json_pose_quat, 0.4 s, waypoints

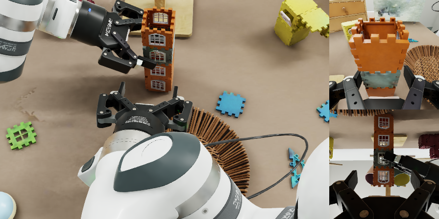R 444 45 167, 91 -7 -40, 7 100 0, 87. L 564 40 119, -10 -91 -39, -99 10 1, 76. Camera -7 2 867, 50 2 -86, 4 -100 0
{"right": {"position": [0.444, 0.045, 0.167], "rotation": [0.545, 0.029, 0.838, -0.021], "gripper": 0.087}, "left": {"position": [0.564, 0.040, 0.119], "rotation": [0.412, 0.562, -0.618, 0.364], "gripper": 0.076}}

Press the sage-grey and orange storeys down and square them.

{"right": {"rotation": [0.545, 0.029, 0.838, -0.022], "gripper": 0.088}, "left": {"position": [0.571, 0.041, 0.113], "rotation": [0.400, 0.570, -0.615, 0.370], "gripper": 0.077}}
